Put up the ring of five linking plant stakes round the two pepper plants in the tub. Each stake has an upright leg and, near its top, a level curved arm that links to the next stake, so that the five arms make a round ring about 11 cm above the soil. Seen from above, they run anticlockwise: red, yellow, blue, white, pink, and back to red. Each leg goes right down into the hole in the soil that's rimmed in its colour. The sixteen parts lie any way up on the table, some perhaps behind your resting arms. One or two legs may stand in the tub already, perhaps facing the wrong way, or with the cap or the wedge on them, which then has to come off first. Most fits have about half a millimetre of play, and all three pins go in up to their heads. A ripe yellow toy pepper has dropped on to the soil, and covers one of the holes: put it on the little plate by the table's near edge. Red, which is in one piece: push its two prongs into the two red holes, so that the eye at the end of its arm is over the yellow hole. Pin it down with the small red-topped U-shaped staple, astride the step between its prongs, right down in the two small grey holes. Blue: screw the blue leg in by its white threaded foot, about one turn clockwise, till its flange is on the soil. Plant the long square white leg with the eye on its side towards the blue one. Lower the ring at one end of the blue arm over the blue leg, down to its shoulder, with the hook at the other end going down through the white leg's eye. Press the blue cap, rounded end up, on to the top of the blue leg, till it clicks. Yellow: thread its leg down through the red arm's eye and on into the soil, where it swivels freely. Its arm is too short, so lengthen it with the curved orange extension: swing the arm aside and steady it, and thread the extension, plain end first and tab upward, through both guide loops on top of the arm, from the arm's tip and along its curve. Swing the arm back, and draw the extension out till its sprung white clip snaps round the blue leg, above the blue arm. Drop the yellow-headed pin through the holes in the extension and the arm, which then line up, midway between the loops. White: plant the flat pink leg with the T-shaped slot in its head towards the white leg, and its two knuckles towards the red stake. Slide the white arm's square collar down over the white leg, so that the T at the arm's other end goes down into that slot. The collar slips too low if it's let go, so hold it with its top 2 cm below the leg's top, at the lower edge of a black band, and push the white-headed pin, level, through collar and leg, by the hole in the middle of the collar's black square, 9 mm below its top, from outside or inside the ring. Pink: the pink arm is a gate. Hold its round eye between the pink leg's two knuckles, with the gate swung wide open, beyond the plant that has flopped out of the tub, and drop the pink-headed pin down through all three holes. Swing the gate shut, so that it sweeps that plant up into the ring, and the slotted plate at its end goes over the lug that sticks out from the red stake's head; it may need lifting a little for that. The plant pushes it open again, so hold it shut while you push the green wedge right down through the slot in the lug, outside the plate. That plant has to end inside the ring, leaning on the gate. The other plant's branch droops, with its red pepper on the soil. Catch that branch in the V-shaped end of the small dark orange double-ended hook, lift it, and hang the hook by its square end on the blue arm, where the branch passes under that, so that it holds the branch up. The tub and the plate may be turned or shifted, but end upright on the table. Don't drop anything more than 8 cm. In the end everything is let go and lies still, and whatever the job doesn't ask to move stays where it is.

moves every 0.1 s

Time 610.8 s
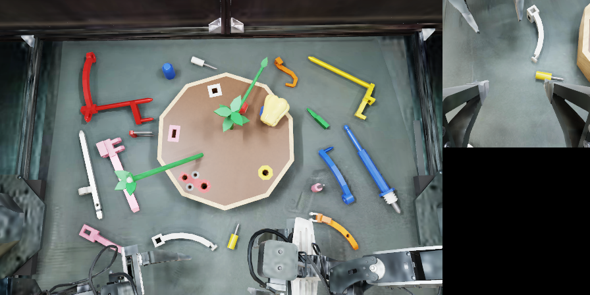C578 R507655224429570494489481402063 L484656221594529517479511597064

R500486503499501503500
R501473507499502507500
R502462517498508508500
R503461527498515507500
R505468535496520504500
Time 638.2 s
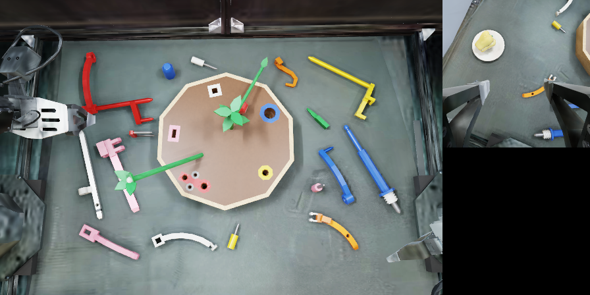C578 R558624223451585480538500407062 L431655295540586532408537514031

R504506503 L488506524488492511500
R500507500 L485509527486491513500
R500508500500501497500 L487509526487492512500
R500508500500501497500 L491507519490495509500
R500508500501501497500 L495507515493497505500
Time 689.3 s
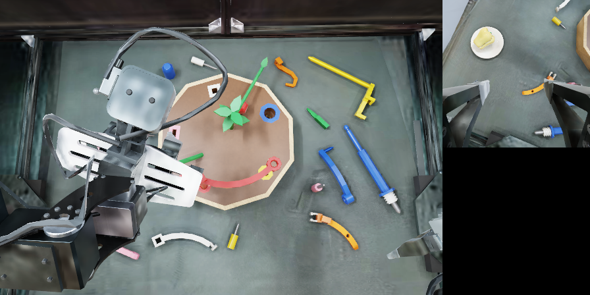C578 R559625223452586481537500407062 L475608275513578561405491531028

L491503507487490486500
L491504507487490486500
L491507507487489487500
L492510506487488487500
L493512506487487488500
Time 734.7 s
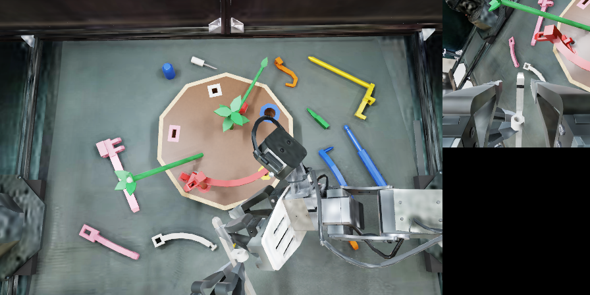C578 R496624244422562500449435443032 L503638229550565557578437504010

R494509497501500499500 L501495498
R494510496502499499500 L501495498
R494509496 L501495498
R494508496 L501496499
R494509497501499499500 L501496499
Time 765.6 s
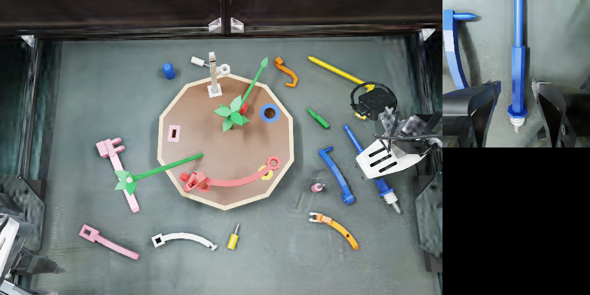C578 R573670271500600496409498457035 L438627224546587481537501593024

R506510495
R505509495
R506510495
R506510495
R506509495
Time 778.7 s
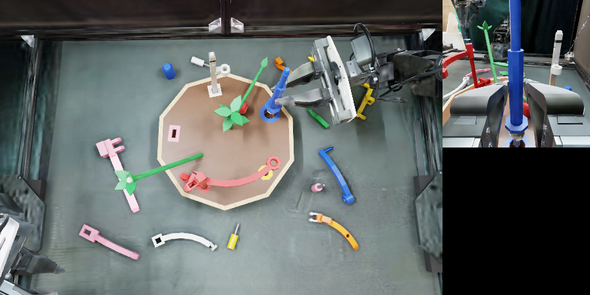C578 R519638297402499478522499402015 L438627224546587481537501593024

R500502501
R500502501
R500503502
R500502502
R500502501
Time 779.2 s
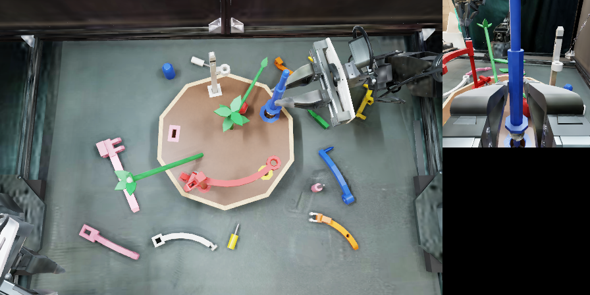C578 R519639297402499478522499402015 L438627224546587481537501593024

R500503502
R500505502
R500506502
R500506502
R500506503
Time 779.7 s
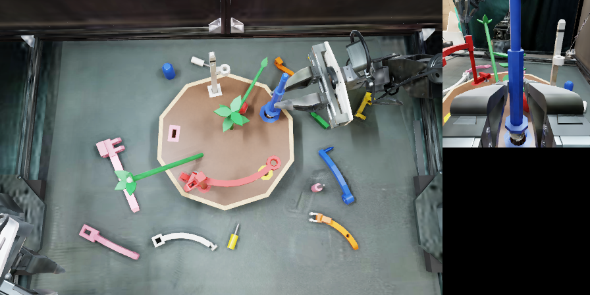C578 R519642297403499478522499403015 L438627224546587481537501593024

R500506502
R500506503
R500506502
R500506503
R499507503
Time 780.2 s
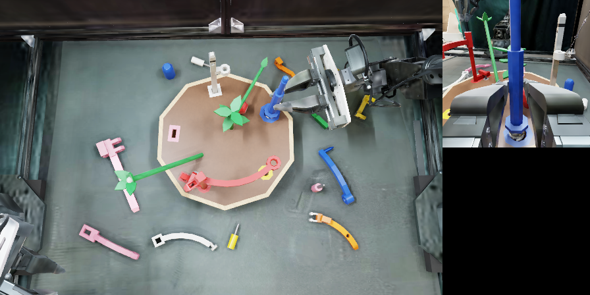C578 R519645297403497478522499402015 L438627224546587481537501593024

R500500500
R500500500500500500490
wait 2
R499500499501500499490
R498500499501500498490
R498498499502500497490
R498496499502500497490
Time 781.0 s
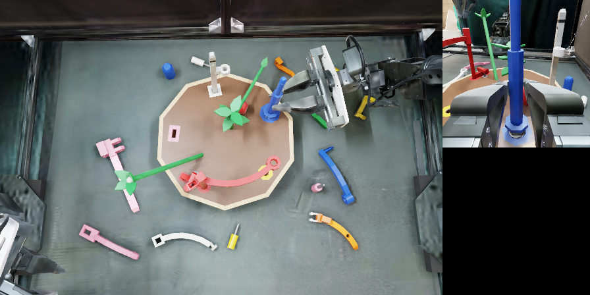C578 R519646297402500478522500402015 L438627224546587481537501593024

R498494499
R499494499
R500494499
R500494499
R500494499
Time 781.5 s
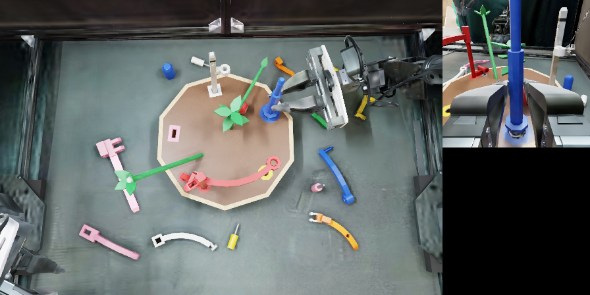C578 R518646297402502479521500402015 L438627224546587481537501593024

R500494499
R500494499
R500494499
R500494499
R500494500
R500494499
R500494499
R500493500
R500494500
R500495499
R500494499
R500494499
R500494499
R500494500
R500494499
R500494499
R500494499
R500494499
R500494499
R500494499
R500496499
R500498499
R500500499
R500502499
R500504499
R500506499
R500508499499500499490
R500509500498500498490
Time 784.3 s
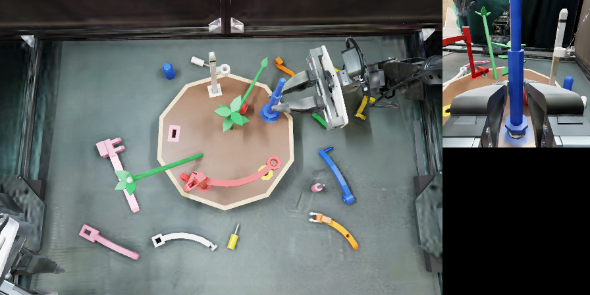C578 R518646297402500479521501402015 L438627224546587481537501593024

R500500500500500500490
R500500500
hold
hold
R500500500500500500514
R500500500500500500514
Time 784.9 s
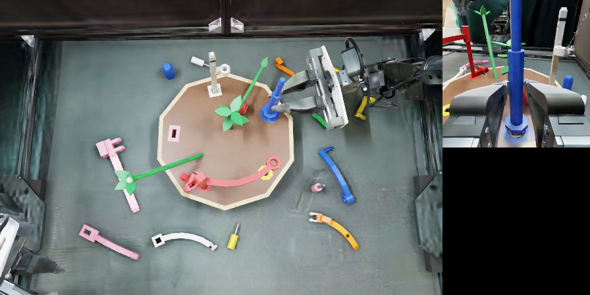C578 R518646297402501479521500402021 L438627224546587481537501593024

R500500500500500500511
hold
hold
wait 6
R509500502
R517499504
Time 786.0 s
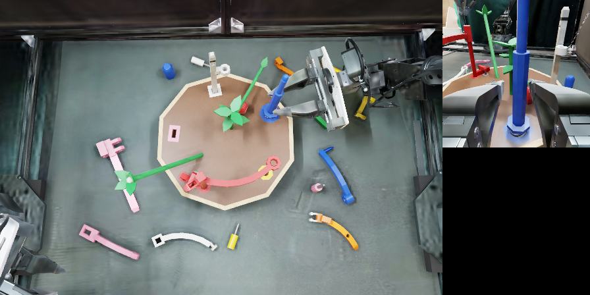C578 R519647297403501478522500403027 L438627224546587481537501593024

R524499505
R527498508
R520482504504501502500
R512468500508501504500
R508465497514503503500
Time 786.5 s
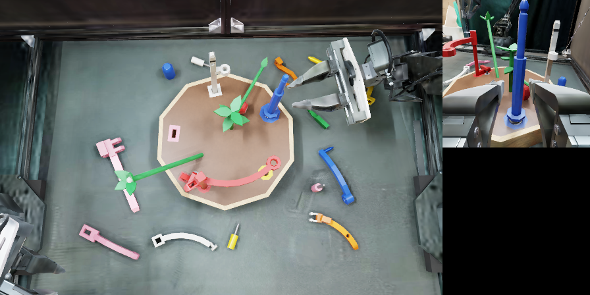C578 R527641298402500479521506402027 L438627224546587481537501593024

R508471496517507500500
R508479498519510498500
R508485499519511496500
R508489499519510495500
R508491498519510495500
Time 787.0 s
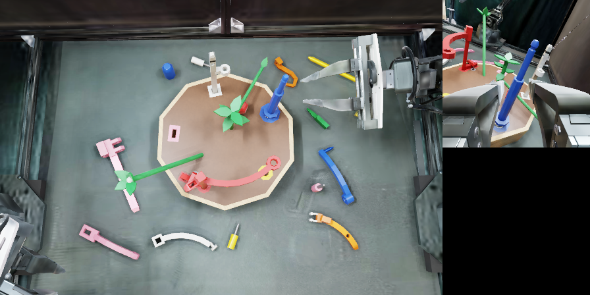C578 R530632297401508493509535407027 L438627224546587481537501593024

R507492497519509495500
R507493497519509494500
R507494496519509493500
R508494496519508493500
R508496496518508493500
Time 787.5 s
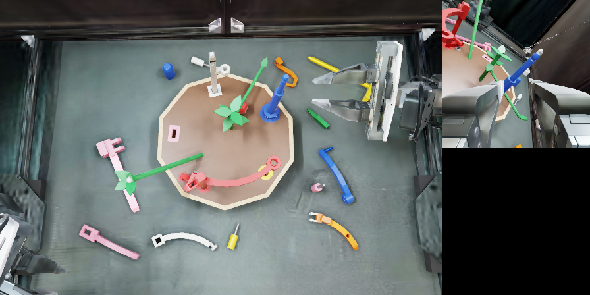C578 R534629295402516509503563423027 L438627224546587481537501593024

R508496497518508493500
R508497497518507493500
R508497497518506492500
R507497497518506492500
R506497498518506491500
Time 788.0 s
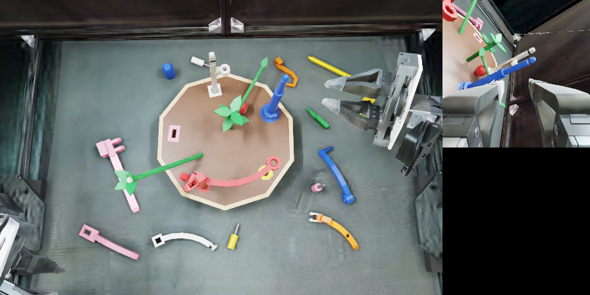C578 R537626293405521525505585447027 L438627224546587481537501593024

R505498498517505491508
R505498499517504490508
R504497499517504490505
R503497499516504489500
R502498498515503488500
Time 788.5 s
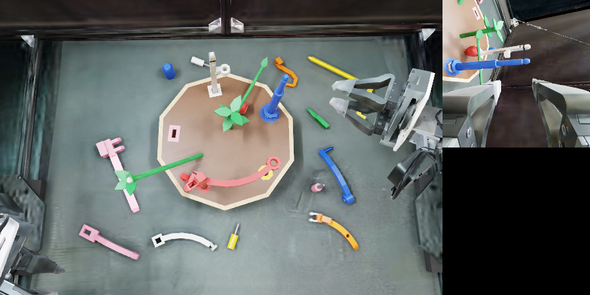C578 R539622292410525537516595475035 L438627224546587481537501593024

R502498500515503488500
R500497500515502487500
R499495501515502486500
R497492502514501485500
R495489502513500485500
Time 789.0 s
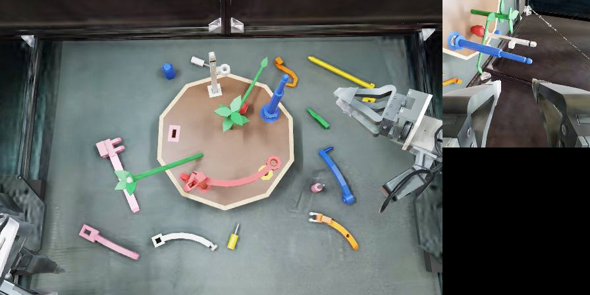C578 R540621291417533545537593499035 L438627224546587481537501593024

R494489503513500484500
R492487503514499482500
R490487503512497481500
R490488503509497481500
R490489504505498481500
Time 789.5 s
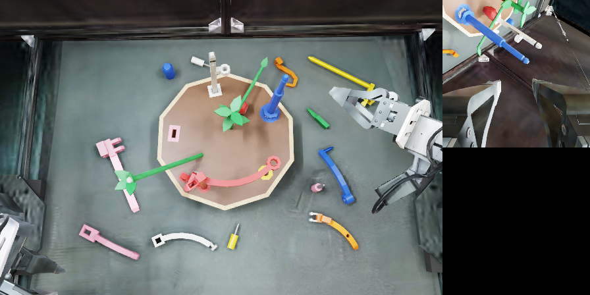C578 R539617291427545551561577520035 L438627224546587481537501593024

R489491502504498480500
R488492502503497480500
R489492503503496479500
R489492504502496479500
R488493504500495479500
